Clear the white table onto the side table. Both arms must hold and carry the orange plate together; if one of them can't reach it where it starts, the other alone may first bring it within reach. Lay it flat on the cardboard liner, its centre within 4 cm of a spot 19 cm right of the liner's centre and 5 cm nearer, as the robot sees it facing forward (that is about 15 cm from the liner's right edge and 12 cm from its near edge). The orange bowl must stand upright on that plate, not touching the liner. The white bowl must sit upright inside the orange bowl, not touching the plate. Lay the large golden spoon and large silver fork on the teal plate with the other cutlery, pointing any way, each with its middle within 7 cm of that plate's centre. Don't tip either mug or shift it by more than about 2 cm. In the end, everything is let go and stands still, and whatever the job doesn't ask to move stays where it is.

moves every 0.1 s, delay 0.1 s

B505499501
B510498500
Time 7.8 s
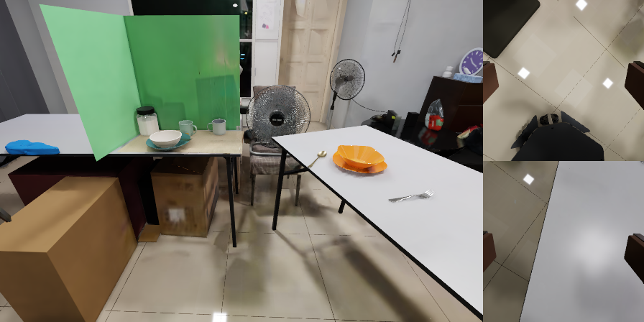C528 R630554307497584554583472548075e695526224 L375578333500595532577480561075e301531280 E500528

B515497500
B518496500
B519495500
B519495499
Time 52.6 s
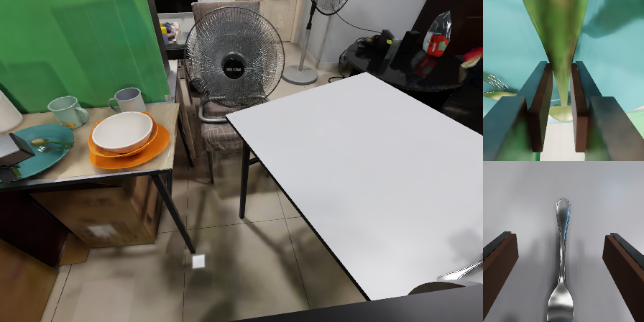C547 R627606297428564473464500593049e703559237 L337623360457576548425500433018e302575277 E493548

L500501500500500500505e501506500
hold
hold
hold
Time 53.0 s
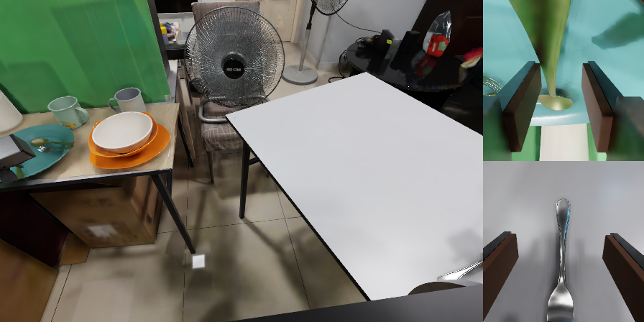C547 R627606297428564473464500593049e703559237 L337623360457576548425500433024e302576277 E493548

R497512499500501500493 L504484496
R494525498500501500493 L507469492
R492533496499501500486 L515460492
R491537496499501500487 L522454492
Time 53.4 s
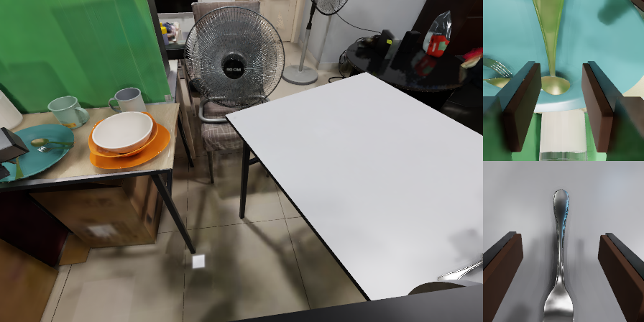C547 R625616296428564474466499594036e703558236 L341612357457577547426499433024e303572280 E493548

R493528496499501500490 L541466500503509498505
R495520497499501500494 L557481507505516496505
R496516498500500500495 L561492510505517496500
R497513498e501504503 L563498512506517497500
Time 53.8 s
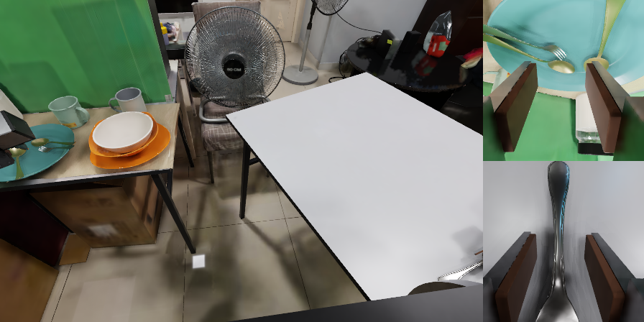C547 R622626296428564475467500594026e703557238 L363602359471575559414507449028e309568289 E493548

R498507498499500500474e501505501 L562500511505516497500
R499500500500500500475 L563500511505516496500
R500500500500500500494 L563500512505516497500e524512522
R500500500500500500494 L563500511505516497500e525513522
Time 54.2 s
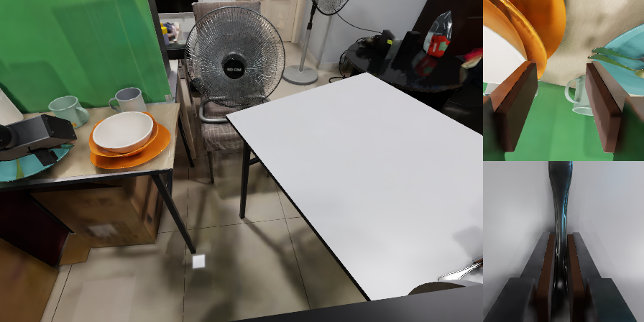C547 R622628295428564475467500594007e703558238 L391601364490570570405515472028e318570298 E493548

R500500500500500500494 L564500511505517496500
L563500511504517497500
R499483501 L563501509505516497500
R498467502 L562502508505516497500
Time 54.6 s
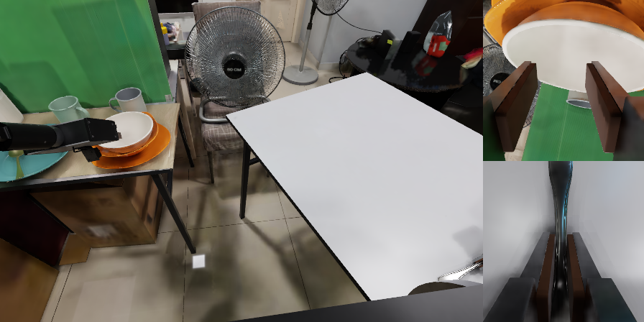C547 R622625295428564474467501594007e704558240 L420601369514564575402522500028e329575307 E493548

R482466517501499500494 L563503505505516497505
R466469530501498500494 L564503503505516497505e527519513
R458483536500496500494 L564504500502519502500e530511515
R453496540500496500494 L564505497501522506500
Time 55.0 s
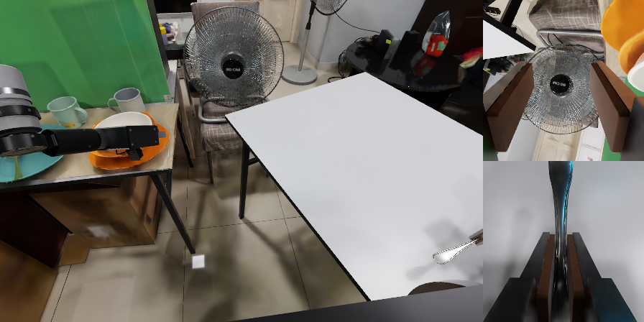C547 R609613307428564473464499593007e703557255 L448602370535560572406522528032e341579313 E493548

R451499539499496499494 L563505495501522508500
R451500539499496499494 L562506492501521508500
R451500540500496500494 L563506490501522508500
R451500540500496500494e469484570 L562507489501522508500
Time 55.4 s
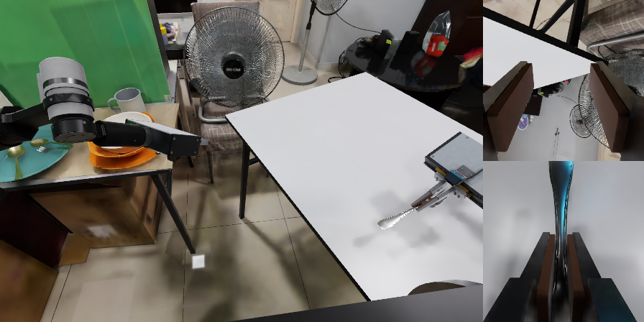C547 R588613325430564469460500592007e696552287 L477605367551564558420510559032e357575320 E493548

R451500540500496500494e464486566 L562506489501521507500
R452499540500496500494 L562507488501521508500
R451499540500496500494 L553506490501518507500
R450499540500496500494 L543504492500515505500
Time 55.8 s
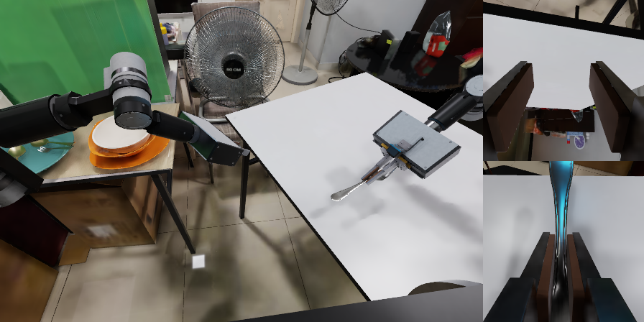C547 R566612344432564465455500589007e679549315 L502608362559569542441501581033e374571324 E493548

R450500540500497500494 L523502496500508503500
R450500540500497500494 L505500499
R450500540500496500494
R450500540500496500494
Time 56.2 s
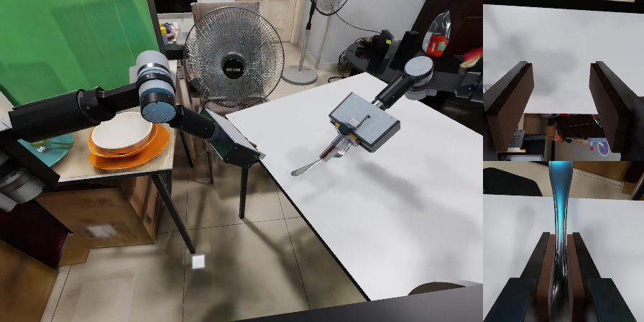C547 R545612362434564462450500587007e657551334 L508608361560571537447500585033e381570325 E493548

R456499535e446516529
R463500529500498500494e453516521
R480500515
R495500502
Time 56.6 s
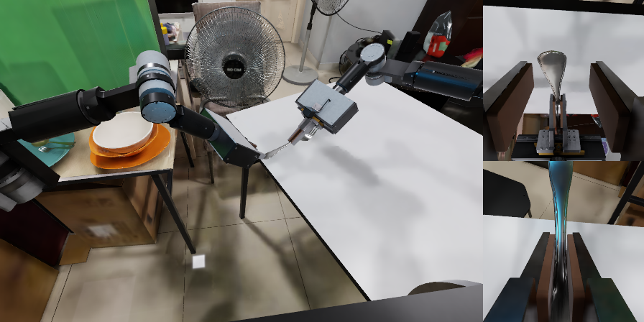C547 R530612374435564460447500585007e639555344 L508608361560571537447500585033e381570325 E493548

hold
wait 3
L508503505
L516506509
L520508510
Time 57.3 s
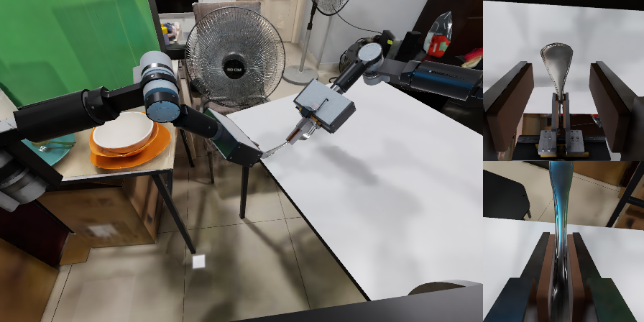C547 R530612374435564460447500585007e637555345 L512609363560571538447500585033e385571325 E493548

L521508512
L520507511500500500495
L519507510500500500495
L510504505500500500470
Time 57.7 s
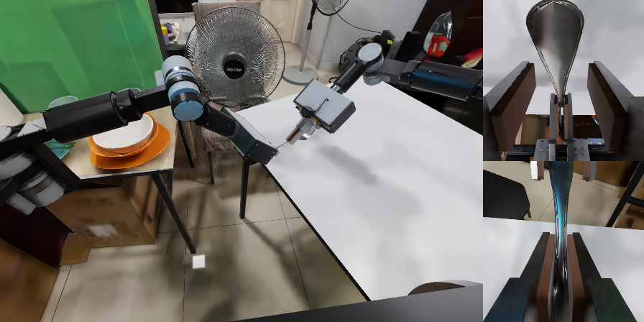C547 R530612374435564460447500585007e637555345 L521612368560571538447499585029e392572325 E493548

L502501500500500500471
L500501500500500500487
L500501500500500500487
L500500500500500500487e499495501
Le499495501
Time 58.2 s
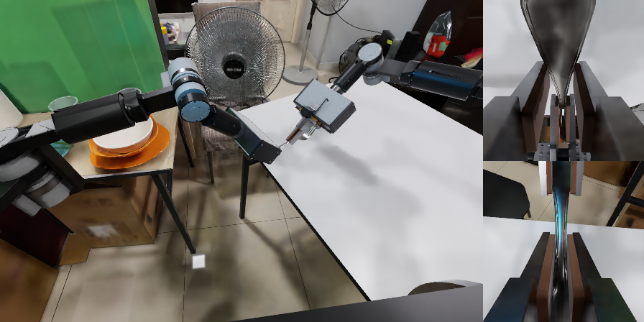C547 R530612374435564460447500585007e637555345 L521613368560571538447500585014e394572325 E493548

hold
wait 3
R500499500500500500517
R500498500500500500517
R506485504500500500516
